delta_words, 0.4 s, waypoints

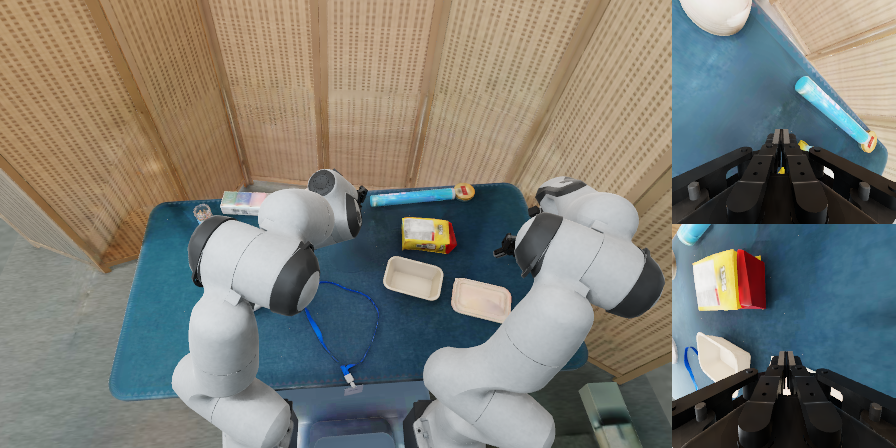R 495 1086 645, -61 79 9, 79 61 -9, 2. L 55 1015 769, 30 86 42, 66 -50 55, 1. Camera 1198, -1 82 57, 100 1 0

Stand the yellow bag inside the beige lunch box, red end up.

R left 54 away 98 tipnear 2 ccw 3 tipright 11 close 2 L right 95 down 66 away 5 tipnear 4 ccw 5 tipright 1 close 1
